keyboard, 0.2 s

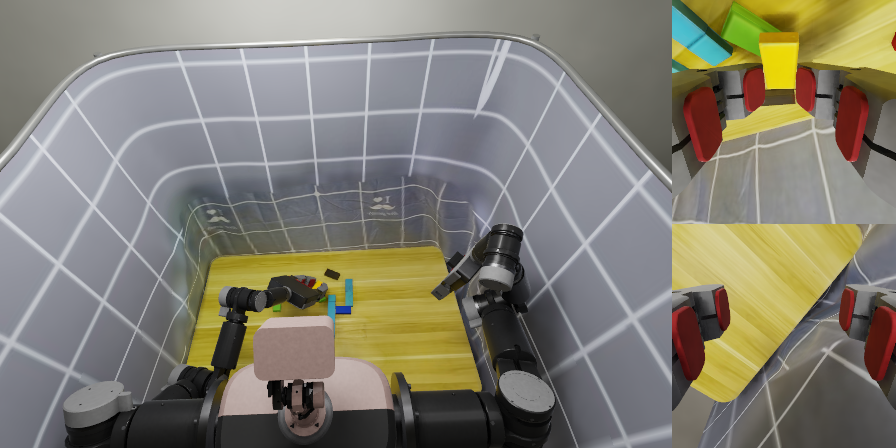R 332 957 555, 0 95 30, 73 -21 65, 105. L -97 1185 676, 33 76 55, -84 -3 55, 28. Camera 1226, -2 77 64, 100 2 0

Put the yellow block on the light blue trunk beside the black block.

L> a1 x1
